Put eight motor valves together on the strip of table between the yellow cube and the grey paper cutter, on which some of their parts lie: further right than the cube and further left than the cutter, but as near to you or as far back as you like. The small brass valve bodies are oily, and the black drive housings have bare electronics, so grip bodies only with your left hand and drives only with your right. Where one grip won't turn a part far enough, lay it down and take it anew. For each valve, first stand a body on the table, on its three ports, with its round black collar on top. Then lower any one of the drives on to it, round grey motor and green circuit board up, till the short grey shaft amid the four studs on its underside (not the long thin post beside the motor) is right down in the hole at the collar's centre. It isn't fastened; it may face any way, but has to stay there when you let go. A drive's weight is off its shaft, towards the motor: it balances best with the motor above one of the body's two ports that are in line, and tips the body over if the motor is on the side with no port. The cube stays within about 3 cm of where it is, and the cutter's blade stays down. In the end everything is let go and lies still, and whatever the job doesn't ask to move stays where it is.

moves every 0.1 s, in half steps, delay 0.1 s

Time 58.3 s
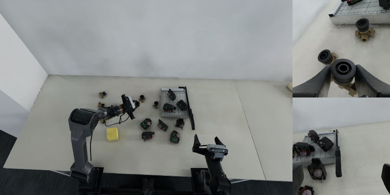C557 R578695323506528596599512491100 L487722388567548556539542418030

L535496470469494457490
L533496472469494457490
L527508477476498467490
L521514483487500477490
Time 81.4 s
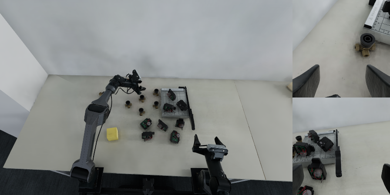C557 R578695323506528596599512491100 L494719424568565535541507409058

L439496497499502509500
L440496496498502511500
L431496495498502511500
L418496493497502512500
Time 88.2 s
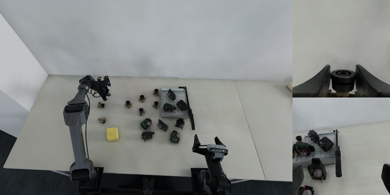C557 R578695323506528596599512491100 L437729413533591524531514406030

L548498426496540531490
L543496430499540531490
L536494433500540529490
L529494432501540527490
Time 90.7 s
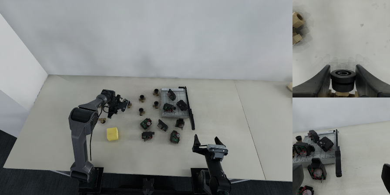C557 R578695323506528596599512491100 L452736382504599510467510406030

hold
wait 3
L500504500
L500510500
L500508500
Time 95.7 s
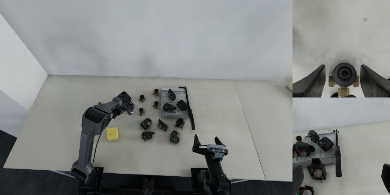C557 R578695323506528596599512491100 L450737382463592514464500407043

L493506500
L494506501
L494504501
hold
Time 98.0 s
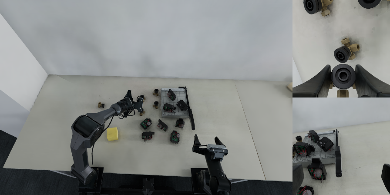C557 R578695323506528596599512491100 L472719387494584554481552417030

L569460487515508467490
L568464478511508466490
L572466469509510462490
L563470470507508468490
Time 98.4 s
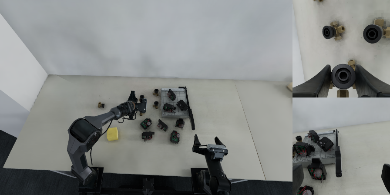C557 R578695323506528596599512491100 L484714383513578561491562422030

L569474462504510466490
L573478453500512464490
L566482455500512468490
L566486448496514466490
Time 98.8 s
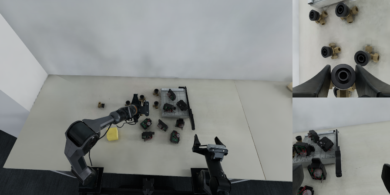C557 R578695323506528596599512491100 L493713377528575561498563423030

L567488439492514466490
L562490440492514468490
L561490435488514468490
L558488428485512466490
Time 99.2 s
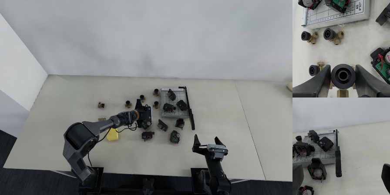C557 R578695323506528596599512491100 L500713369541573556501560420030

L553488432485512468490
L552488427481514471490
L551488421480516472490
L547488423481514475490
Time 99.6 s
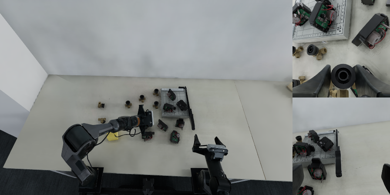C557 R578695323506528596599512491100 L507715359553570547506552415030

L542488420479514474490
L540486416476514474490
L535486423478512475490
L533486416474512478490
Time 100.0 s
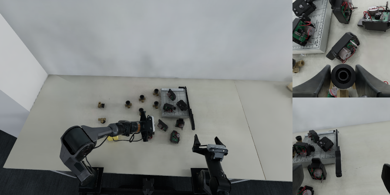C557 R578695323506528596599512491100 L512715345565569533505539408030

L529486411471514478490
L526486419473512479490
L521486415472514481490
L518486409472514481490
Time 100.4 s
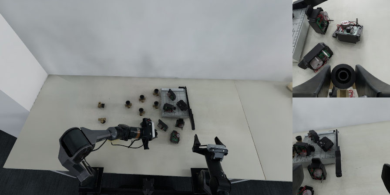C557 R578695323506528596599512491100 L515716333572566519503524403030

L515486416472512484490
L514502418474512485490
L513514424473512487490
L510516435477510487490
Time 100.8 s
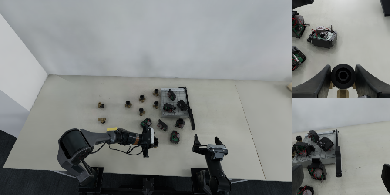C557 R578695323506528596599512491100 L516717320577564505498509400030

L510526461485506490490
L511530481493504493490
L512530493499502494490
L509526497500500493490
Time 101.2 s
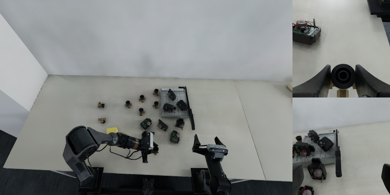C557 R578695323506528596599512491100 L516722314578562497496501400030

L509518497500500493490
L511514495500500493490
L509510497
L509508497
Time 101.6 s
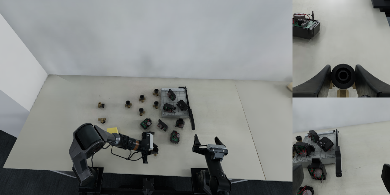C557 R578695323506528596599512491100 L516727315578562498496502400030

L509508494
L508510496
L508504496
L508498496
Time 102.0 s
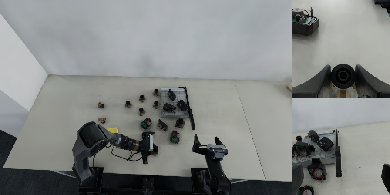C557 R578695323506528596599512491100 L516730314579562498496502400030

L509494497
L508492496
L508492496
L508492496
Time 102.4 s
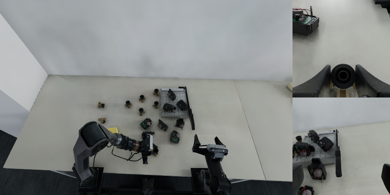C557 R578695323506528596599512491100 L516730314579561498496502400030

L505496496
hold
hold
hold
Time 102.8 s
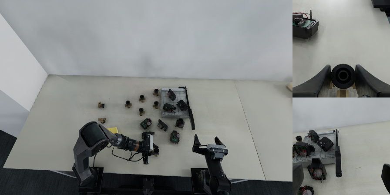C557 R578695323506528596599512491100 L517729314580560498496502400030

hold
L500504500
L500506500
L500508500
L500506500
hold
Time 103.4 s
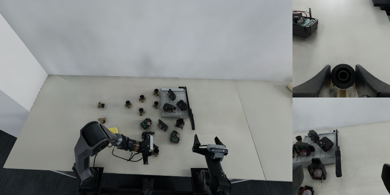C557 R578695323506528596599512491100 L517730314580560498496502400030

hold
L500500500501500498516
L500500500500500500516
L500502500500500500511
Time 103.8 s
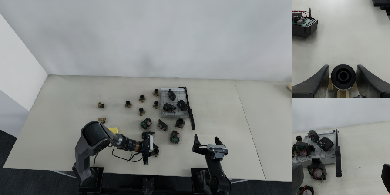C557 R578695323506528596599512491100 L517730314581559498496502400039

L497504501
L497504501
L497504501
L482478502
L464452503499500502500
L449436529504488501500
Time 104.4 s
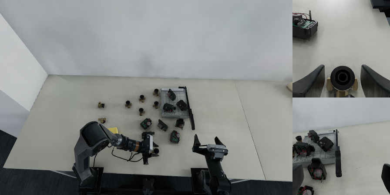C557 R578695323506528596599512491100 L516728314581559497496502400045

L443436560510476499500
L448452581513466499529
L453466587514462500529
L466480569512470501515
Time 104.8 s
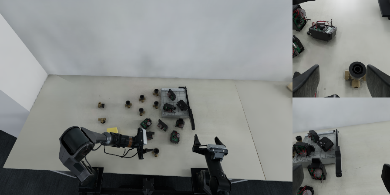C557 R578695323506528596599512491100 L509718322582557509507507400066

L465484570512468501500
L460484577512464501500
L462486566509468501500
L457486567511468502500
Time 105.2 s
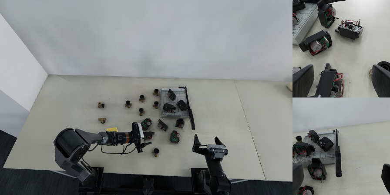C557 R578695323506528596599512491100 L504716332579556527524512404073

L449484569509464504500
L453486560508470503500
L445486560508468503500
L440486561507464504500
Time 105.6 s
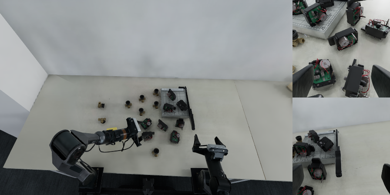C557 R578695323506528596599512491100 L498714342572555542540517410073

L445488552507468504500
L439490551504466505500
L429490551504464505500
L438490542502470504500
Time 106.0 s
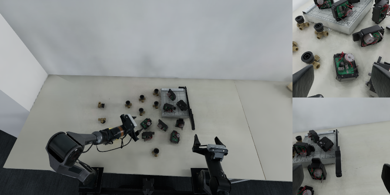C557 R578695323506528596599512491100 L491713349564555554553520417073

L432490541502468504500
L424490541501464503500
L432492533501468503500
L427494530499466504500
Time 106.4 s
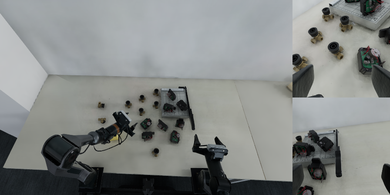C557 R578695323506528596599512491100 L479711357551555566568522430073

L419496527497464505500
L429496522498468503500
L426498517496466502500
L418498515494464501500
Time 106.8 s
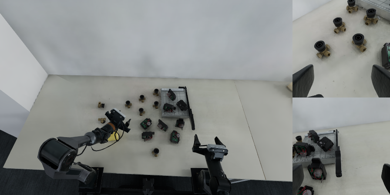C557 R578695323506528596599512491100 L469711361537556574579523443073

L429498512494470501500
L425500505493468500500
L418500500491464499500
L431500499491470499500
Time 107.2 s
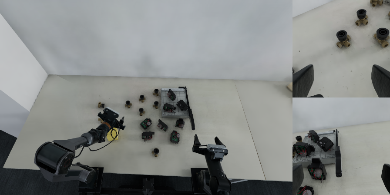C557 R578695323506528596599512491100 L459711363525558577587522455073

L430504494489468498500
L422506486489464495500
L438504487491470496500
L440506481488468492500
